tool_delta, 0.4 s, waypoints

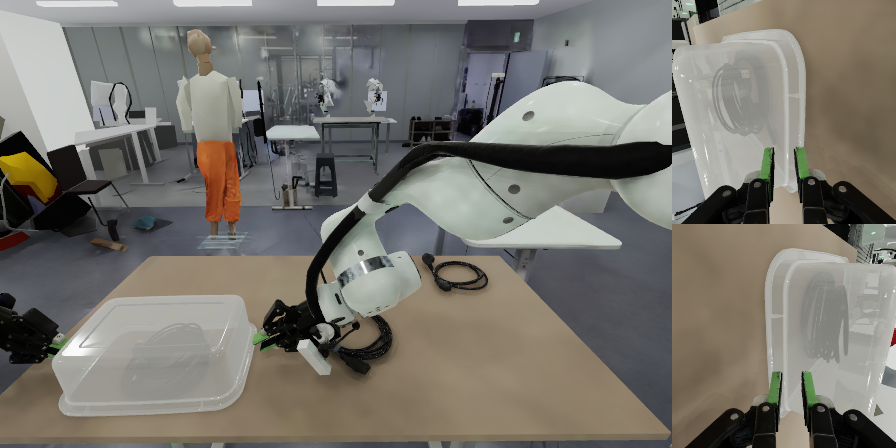R -152 485 480, -86 50 -5, -50 -87 -4, 17. L -541 487 458, 87 50 4, -50 87 -3, 18. Camera 535, 0 41 91, 100 0 0

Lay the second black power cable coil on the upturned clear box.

R497524472500500498505 L500479470500500500504
